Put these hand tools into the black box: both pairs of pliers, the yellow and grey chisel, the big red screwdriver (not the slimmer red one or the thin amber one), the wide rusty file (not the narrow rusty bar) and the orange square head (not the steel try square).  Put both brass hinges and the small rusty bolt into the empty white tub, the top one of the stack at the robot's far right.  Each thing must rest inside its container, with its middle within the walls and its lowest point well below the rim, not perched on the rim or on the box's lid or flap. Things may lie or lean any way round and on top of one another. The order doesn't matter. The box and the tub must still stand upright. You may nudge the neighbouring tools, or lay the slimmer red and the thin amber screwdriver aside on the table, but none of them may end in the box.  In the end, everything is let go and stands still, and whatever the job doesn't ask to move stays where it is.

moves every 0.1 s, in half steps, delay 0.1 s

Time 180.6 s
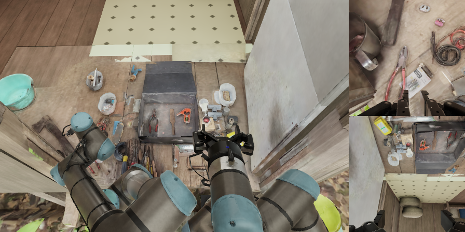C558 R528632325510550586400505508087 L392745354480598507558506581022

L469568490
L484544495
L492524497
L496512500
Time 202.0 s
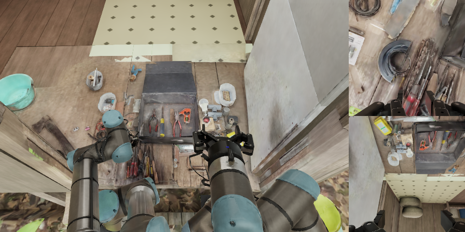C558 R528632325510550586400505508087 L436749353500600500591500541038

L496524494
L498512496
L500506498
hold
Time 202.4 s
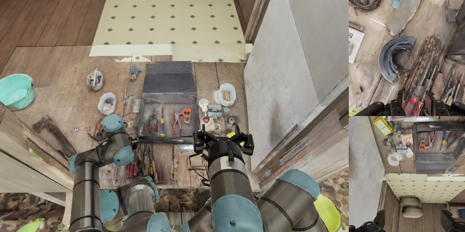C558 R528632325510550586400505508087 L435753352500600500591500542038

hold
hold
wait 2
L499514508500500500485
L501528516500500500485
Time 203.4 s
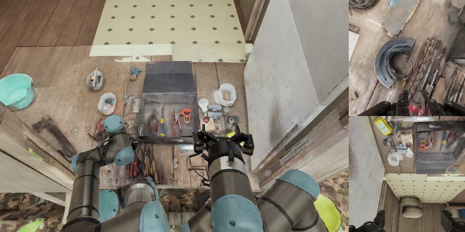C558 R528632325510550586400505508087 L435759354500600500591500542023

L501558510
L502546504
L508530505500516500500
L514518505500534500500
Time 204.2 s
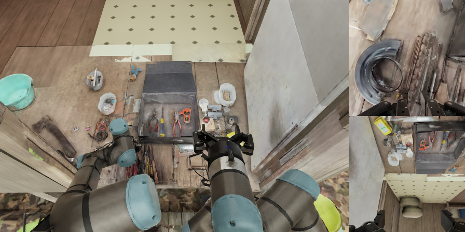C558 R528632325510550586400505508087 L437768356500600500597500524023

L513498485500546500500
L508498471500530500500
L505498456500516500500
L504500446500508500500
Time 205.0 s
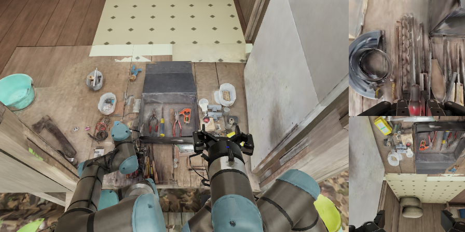C558 R528632325510550586400505508087 L439768349500600500600500501023

L502504478
L501502486
L501502492
hold
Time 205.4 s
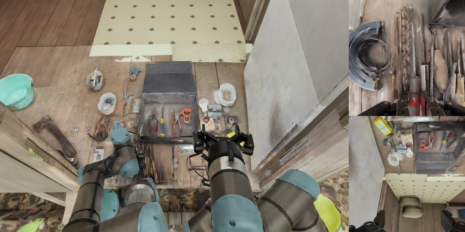C558 R528632325510550586400505508087 L439769346500600500600500501023

hold
hold
hold
hold
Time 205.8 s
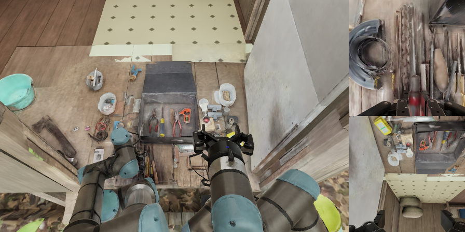C558 R528632325510550586400505508087 L439769345500600500600500501023

L500500500500500500477
L500500500500500500477
L500500502500500500477
hold
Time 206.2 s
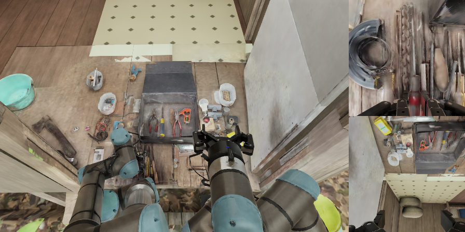C558 R528632325510550586400505508087 L439769345500600500600500501021

L500498502500500500481
L500498502500500500481
L500498502500500500481
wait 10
L500490498
L500478496
L500446494
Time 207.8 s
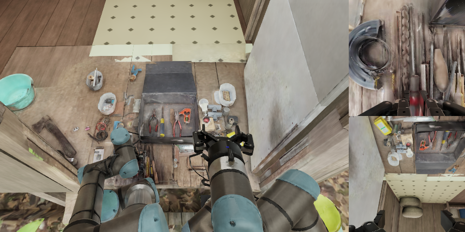C558 R528632325510550586400505508087 L440768345500600500600500501020

L501420490
L499378486
L499346482
L516330499
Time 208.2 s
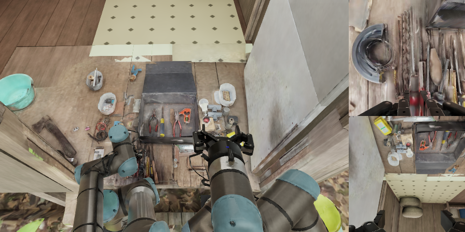C558 R528632325510550586400505508087 L439760345500600500600500501020

L531324516
L562362559
L589402595
L609442626
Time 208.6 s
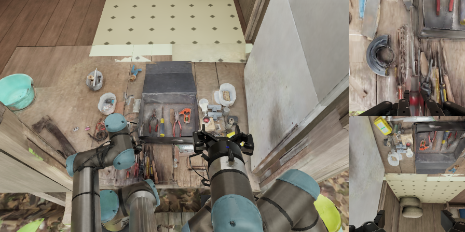C558 R528632325510550586400505508087 L443740347500600500600500501020

L624472647
L631488660
L635496664
L636500666
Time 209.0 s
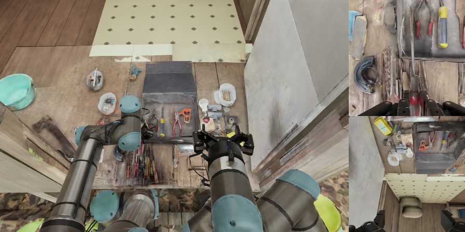C558 R528632325510550586400505508087 L458734366500600499600500501020

L638502666
L638506666
L636508666
L623542651
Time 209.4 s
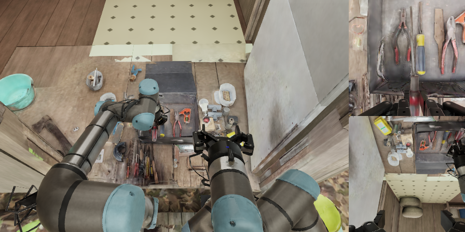C558 R528632325510550586400505508087 L472734383500600499600500501020

L611574634
L579610596
L552634562
L530636534
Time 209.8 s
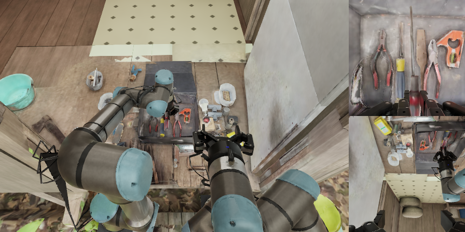C558 R528632325510550586400505508087 L485742399500600499600500501020

L515630515
L506612504
L502592500
L500570498
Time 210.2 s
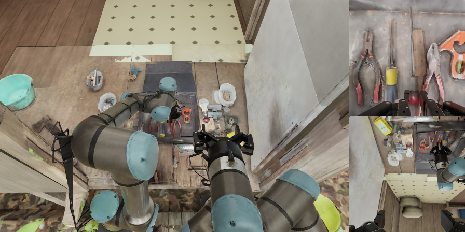C558 R528632325510550586400505508087 L488757403500600500600500501020

L500554498
L500536498
L500522498
L500514498
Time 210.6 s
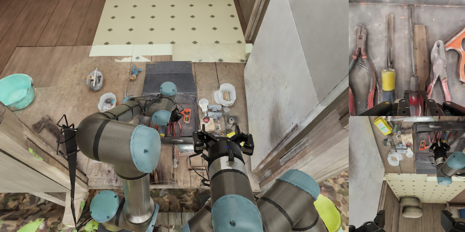C558 R528632325510550586400505508087 L488764403500600500600500501020

L500508498
L500504498
hold
hold
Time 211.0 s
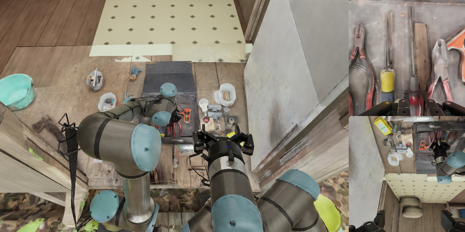C558 R528632325510550586400505508087 L488765402500600500600500501020

hold
hold
L500498500500500500514
L500498500500500500511
L500480500500500500511
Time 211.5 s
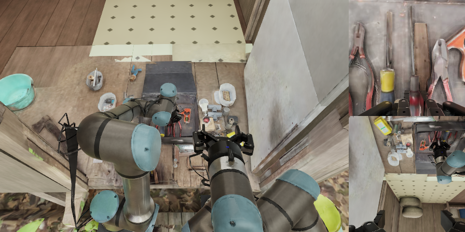C558 R528632325510550586400505508087 L488765402500600500600500501020

L500464500500500500511
L500420500500500500509
L498380502
L465356489502480504500
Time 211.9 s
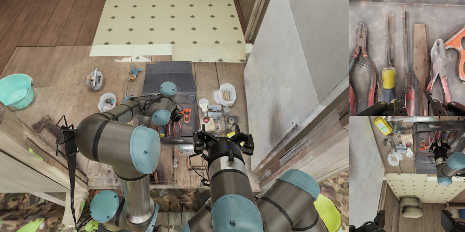C558 R528632325510550586400505508087 L488761402500600499600500501031

L432344475501462508500
L381374457503436516500
L342406443505418520500
L314444431508404525500
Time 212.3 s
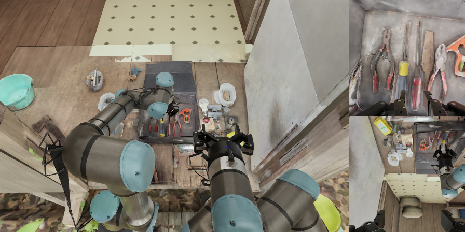C558 R528632325510550586400505508087 L481744400497600499599503515030

L299472421510396527500
L291486419514390527500
L287494417516388527500
L285498416520388528500
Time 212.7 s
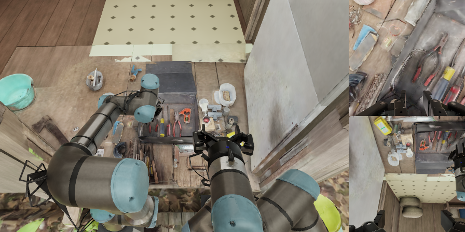C558 R528632325510550586400505508087 L457739391486599500584512554030

L285500416524388528500
L285500416526390528500
L285500416530390528500
L287516421530396528500
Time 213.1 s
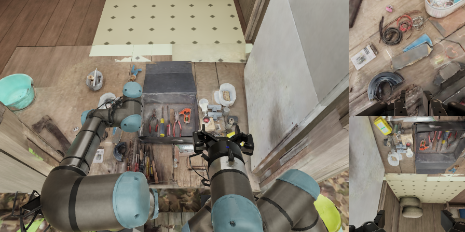C558 R528632325510550586400505508087 L428739380474597500544512589030

L291532423532402526500
L318570439526424522500
L345602453519444515500
L388604468513466511500
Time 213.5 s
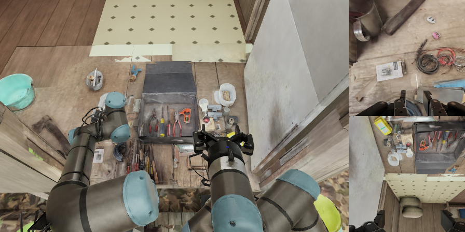C558 R528632325510550586400505508087 L405744372464593500507503600030

L421598480506480506500
L451570488504490504500
L473544492
L484524495
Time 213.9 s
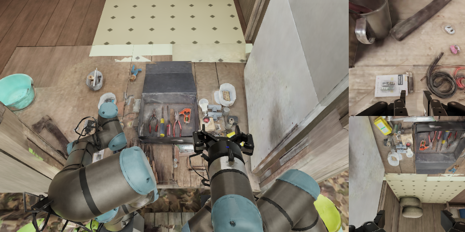C558 R528632325510550586400505508087 L396754370462593499499500600030

L492512497
L496506498
L498504500
hold
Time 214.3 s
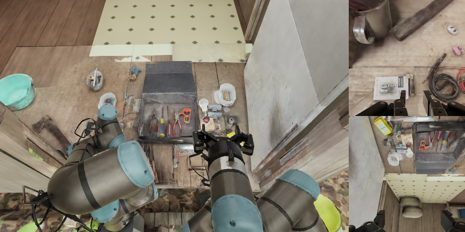C558 R528632325510550586400505508087 L395756370462592500498500600030

hold
hold
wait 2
L496510500500500498495
L492520499500500498495
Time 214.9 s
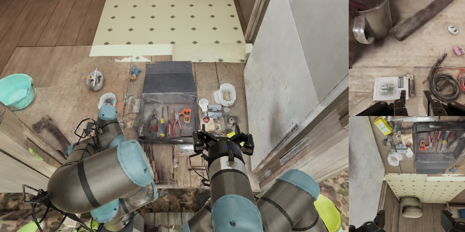C558 R528632325510550586400505508087 L395756370462592499498500600030

L482542501500500498495
L476560500
L474566500
L474566500
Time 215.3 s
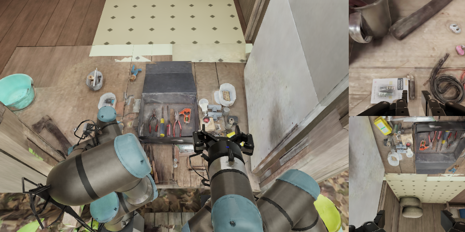C558 R528632325510550586400505508087 L393760370462593499498500600025

L478554498
L482544499
L486534499
L490528499
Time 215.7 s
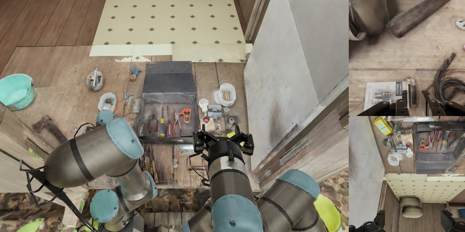C558 R528632325510550586400505508087 L390767370462593499498500600025

L492520499
L496514500
L498508500
hold
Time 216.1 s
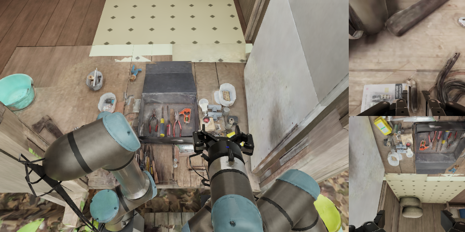C558 R528632325510550586400505508087 L389770369462593499498500600025

hold
hold
hold
L500500500500500500475
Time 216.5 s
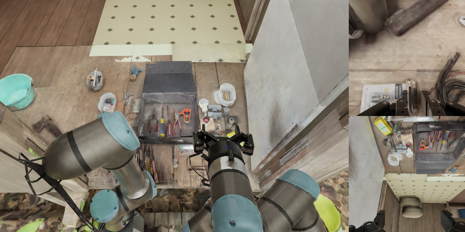C558 R528632325510550586400505508087 L389770369462593499498500600025

L500500500500500500475
L500500500500500500475
hold
L500500500500500500486
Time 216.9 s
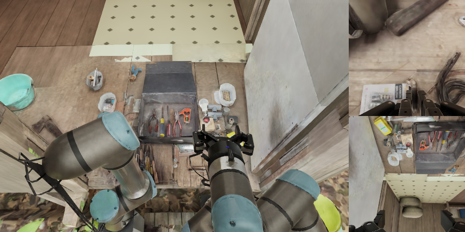C558 R528632325510550586400505508087 L389770369462593499498500600012

L500500500500500500492
L500498500500500500492
L500498500500500500492
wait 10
L504488502
L510476501
L522446502
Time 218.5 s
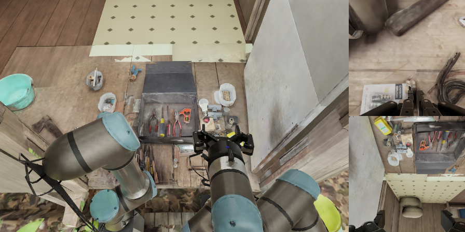C558 R528632325510550586400505508087 L389770369462593499498500600009

L534418500
L552380502
L566350503
L595342513498506500492
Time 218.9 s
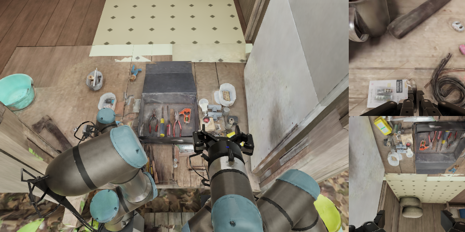C558 R528632325510550586400505508087 L393761370463593499498500600009

L619344523496512498492
L647374541494524496492
L668404556492532493492
L684438569491540491492
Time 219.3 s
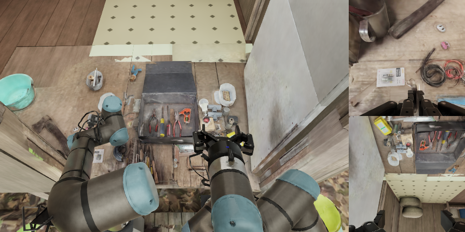C558 R528632325510550586400505508087 L406743373463593500503501600009

L693464580489544489492
L698482586489548489492
L700494589489548489492
L702498591491550489492
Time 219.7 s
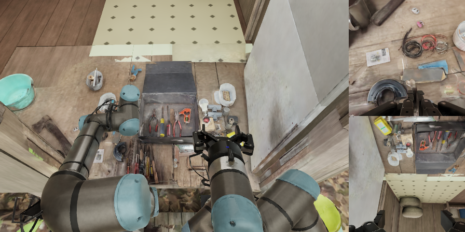C558 R528632325510550586400505508087 L431737384468595503523505597009

L702502591491550489492
L702502591493552489492
L702502591493552489492
L702502591493552491492
